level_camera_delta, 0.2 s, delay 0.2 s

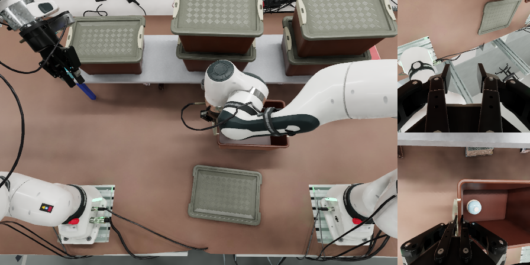R 53 879 345, 3 100 0, 100 -3 -2, 12. L -392 625 381, 39 74 -55, 88 -47 -1, 40. Camera 1036, -2 95 32, 100 3 0

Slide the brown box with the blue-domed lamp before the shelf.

R374500505500500498488 L500500500500500500499
